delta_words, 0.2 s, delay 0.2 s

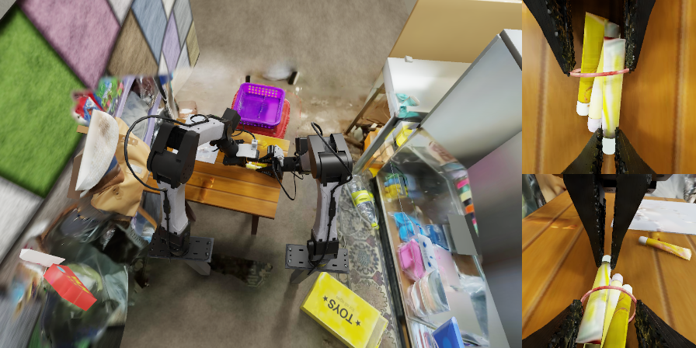R 16 934 523, -97 25 8, 8 1 100, 41. L -46 929 526, 41 91 -7, -16 0 -99, 11. Camera 949, 2 89 46, 100 -2 0

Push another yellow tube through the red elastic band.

R right 0 close 7 L right 21 up 5 ccw 1 tipright 1 close 11
